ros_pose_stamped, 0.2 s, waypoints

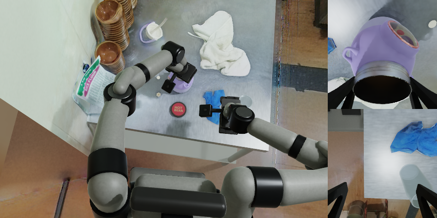R 317 -183 192, 4 -1 -100, 100 0 4, 89. L 521 -7 126, 21 -11 -97, 48 88 0, 66. Camera -1 30 1224, 31 2 -95, 9 -100 1
right_pose: {position: {x: 0.3165, y: -0.1827, z: 0.1916}, orientation: {x: 0.706, y: 0.708, z: 0.009, w: 0.019}}
right_gripper: {position: 0.0888}
left_pose: {position: {x: 0.5207, y: -0.0067, z: 0.1263}, orientation: {x: 0.244, y: 0.963, z: -0.026, w: 0.114}}
left_gripper: {position: 0.0660}

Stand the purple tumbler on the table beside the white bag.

right_pose: {position: {x: 0.3166, y: -0.1827, z: 0.1917}, orientation: {x: 0.706, y: 0.708, z: 0.009, w: 0.018}}
left_gripper: {position: 0.0254}
